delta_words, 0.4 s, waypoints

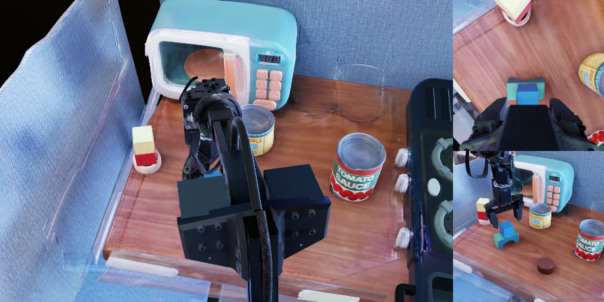R -20 650 451, -1 100 3, 65 -2 76, 56. Camera 730, 0 80 60, 100 0 0

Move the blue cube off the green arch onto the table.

R down 27 near 2 tipnear 1
